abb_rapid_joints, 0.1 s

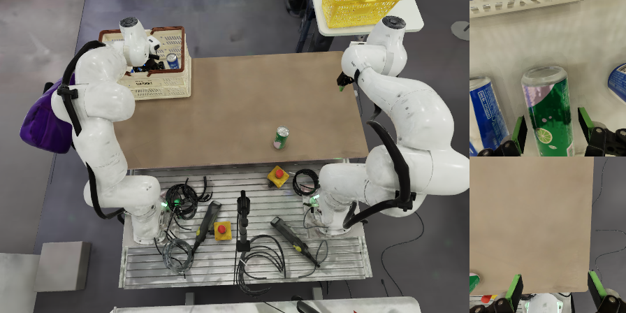R joints -5 -28 -6 -142 -2 115 -6, 394 -484 197, 0 0 -100, 0 -100 0, 87. L joints -1 21 -1 -109 2 131 -2, 624 393 35, 0 0 -100, 2 -100 0, 73. Camera -258 13 1177, 36 0 -93, -5 -100 -2
T_ROB_R: MoveAbsJ [-4.8,-27.9,-5.7,-142.2,-2.4,115.3,-5.9], vmax, fine, tool0;
T_ROB_R: g_MoveTo 87.4;
T_ROB_L: MoveAbsJ [-0.9,21.0,-0.6,-109.2,1.6,130.6,-2.2], vmax, fine, tool0;
T_ROB_L: g_MoveTo 73.4;

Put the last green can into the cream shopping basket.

T_ROB_R: g_MoveTo 87.6;
T_ROB_L: MoveAbsJ [-0.9,18.1,-0.7,-107.7,1.4,126.1,-2.1], vmax, fine, tool0;
T_ROB_L: g_MoveTo 73.3;
